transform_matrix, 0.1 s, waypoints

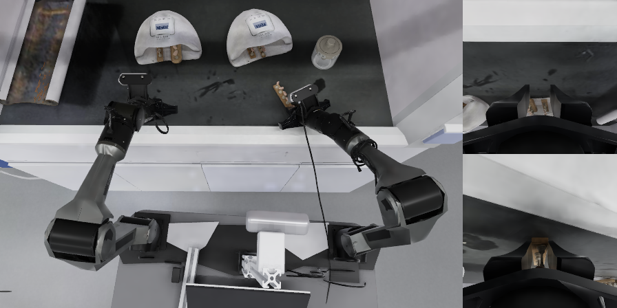R 387 -126 17, 59 35 -72, -50 86 1, 18. L 334 285 95, 53 2 -85, -4 100 0, 29. Camera -44 40 852, 31 2 -95, 5 -100 0
right matrix: -0.627 -0.504 0.594 0.387 -0.362 0.864 0.351 -0.126 -0.690 0.005 -0.724 0.017; gripper: 0.018
left matrix: -0.846 -0.045 0.532 0.334 -0.038 0.999 0.024 0.285 -0.532 0.000 -0.847 0.095; gripper: 0.029

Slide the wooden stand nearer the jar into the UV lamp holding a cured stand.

right matrix: -0.631 -0.502 0.592 0.392 -0.365 0.865 0.344 -0.126 -0.685 0.001 -0.729 0.037; gripper: 0.006
left matrix: -0.845 -0.049 0.533 0.334 -0.039 0.999 0.029 0.285 -0.534 0.004 -0.845 0.096; gripper: 0.028
